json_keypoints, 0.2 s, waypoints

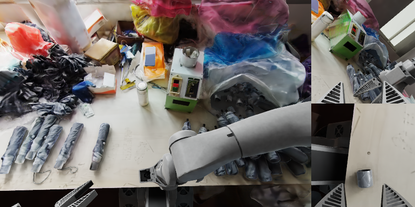R 262 -12 107, -2 10 -99, 99 12 -1, 57. L 220 223 261, 62 -76 -21, -40 -53 75, 59. Camera 242 16 798, 48 -2 -88, -2 -100 1
{"right": {"points": [264.8, -24.2, 226.4, 224.0, -16.4, 107.4, 300.9, -7.4, 106.8]}, "left": {"points": [145.9, 314.4, 285.9, 204.2, 202.4, 290.9, 235.7, 244.1, 231.6]}}

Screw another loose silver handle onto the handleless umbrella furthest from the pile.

{"right": {"points": [267.0, -21.4, 223.9, 226.8, -13.3, 104.6, 304.6, -3.8, 104.7]}, "left": {"points": [146.0, 314.4, 286.0, 204.1, 202.3, 291.2, 236.0, 244.3, 231.5]}}
